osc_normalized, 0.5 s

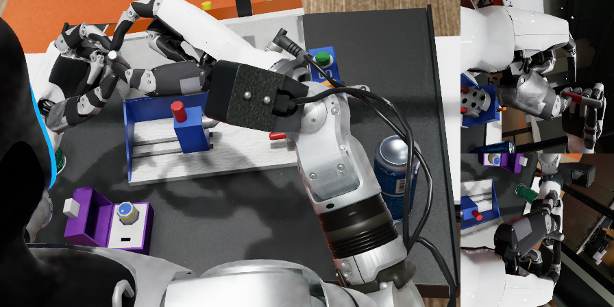R 283 32 319, -13 97 -22, 84 22 49, 10, tips 10 91 180, 0 116 179, -11 83 117, -28 85 117, -46 87 119. L 303 47 292, -16 -89 43, -87 -8 -49, 24, tips 6 -83 183, -4 -124 180, -16 -83 118, -33 -83 117, -51 -87 118. Camera -117 -199 740, 55 19 -81, 11 -98 -16

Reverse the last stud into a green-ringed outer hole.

[0.000, 0.000, 0.000, 0.000, 0.000, 0.000, 1.00, 0.000, 0.000, 0.000, 0.000, 0.000, 0.000, 0.000, 0.000, 0.000, 0.000, 0.000, 0.000, 0.000, 0.000, 0.000, -0.011, -0.036, 0.015, -0.008, -0.002, -0.005, 0.39, 0.000, 0.000, 0.000, 0.000, 0.000, 0.000, 0.000, 0.000, 0.000, 0.000, 0.000, 0.000, 0.000, 0.000, 0.000]
